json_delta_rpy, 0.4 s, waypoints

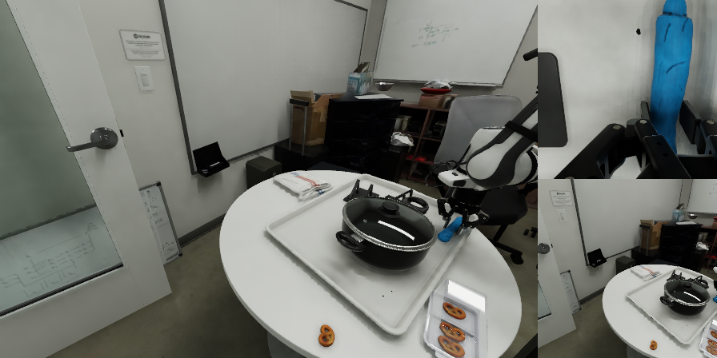R 452 -339 21, 0 0 -100, -99 16 0, 34. Camera 476 533 532, 62 -63 -47, -71 -70 -1

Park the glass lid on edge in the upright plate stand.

{"arm": {"position": {"x": 13.5, "y": 23.2, "z": 110.5}, "rotation": {"roll": -13.5, "pitch": 3.5, "yaw": -3.0}, "grip": 0.48}}
